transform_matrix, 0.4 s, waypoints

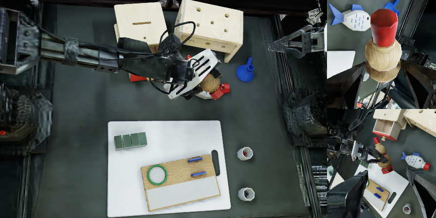R 77 -169 349, 27 69 -67, 49 -70 -52, 62. L 53 -59 186, 23 -69 -68, 34 -60 72, 52. Camera -252 200 863, 32 -18 -93, -6 -98 17
right matrix: 0.829 0.492 0.265 0.077 0.191 -0.695 0.693 -0.169 0.525 -0.524 -0.671 0.349; gripper: 0.062
left matrix: 0.912 0.341 0.230 0.053 0.399 -0.601 -0.693 -0.059 -0.098 0.723 -0.683 0.186; gripper: 0.052

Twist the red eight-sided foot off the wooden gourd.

right matrix: 0.625 0.692 0.362 0.098 0.234 -0.608 0.759 -0.196 0.745 -0.389 -0.542 0.293
left matrix: 0.828 0.543 0.143 0.081 0.399 -0.390 -0.830 -0.082 -0.395 0.744 -0.539 0.203; gripper: 0.039
